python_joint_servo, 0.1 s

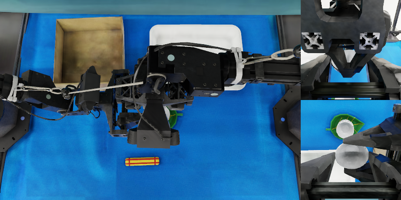R joints 0 22 -26 1 95 -90, -1 -2 216, -1 0 -100, 1 100 0, 55. L joints -1 2 48 -1 -50 0, -1 -4 211, 1 -100 0, -100 -1 0, 53. Camera -167 5 798, 28 0 -96, 2 -100 0
right.servo_j([-0.004, 0.383, -0.454, 0.017, 1.653, -1.563])
right.gripper.move(0.055)
left.servo_j([-0.009, 0.030, 0.846, -0.016, -0.880, 0.008])
left.gripper.move(0.053)

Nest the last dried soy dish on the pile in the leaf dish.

right.gripper.move(0.014)
left.gripper.move(0.070)
